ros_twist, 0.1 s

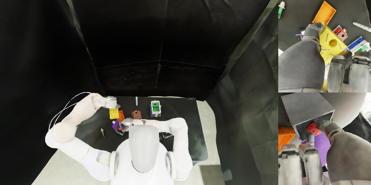R 348 176 73, -18 46 -87, -93 -37 0, 17, tips -42 -84 196, -41 -109 196, -22 -78 97, -3 -80 91, 16 -85 80. L 461 231 308, 48 8 -87, 17 -99 0, 64, tips -52 62 198, -52 141 199, -25 78 97, -3 80 93, 15 86 83. Camera -113 10 1352, 56 0 -83, 0 -100 -1

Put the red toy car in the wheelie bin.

right_twist: {linear: {x: 0.000, y: -0.001, z: -0.013}, angular: {x: 0.00, y: 0.00, z: 0.00}}
right_gripper: {position: 0.000}
right_thumb: {thumb_x: 0.000, thumb_y: 0.000, thumb_z: 0.000}
right_index: {index_x: 0.000, index_y: 0.000, index_z: 0.000}
right_middle: {middle_x: 0.000, middle_y: 0.000, middle_z: 0.000}
right_ring: {ring_x: 0.000, ring_y: 0.000, ring_z: 0.000}
right_little: {little_x: 0.000, little_y: 0.000, little_z: 0.000}
left_twist: {linear: {x: 0.000, y: 0.000, z: 0.000}, angular: {x: 0.00, y: 0.00, z: 0.00}}
left_gripper: {position: 0.021}
left_thumb: {thumb_x: 0.000, thumb_y: 0.000, thumb_z: 0.000}
left_index: {index_x: 0.000, index_y: 0.000, index_z: 0.000}
left_middle: {middle_x: 0.000, middle_y: 0.000, middle_z: 0.000}
left_ring: {ring_x: 0.000, ring_y: 0.000, ring_z: 0.000}
left_little: {little_x: 0.000, little_y: 0.000, little_z: 0.000}
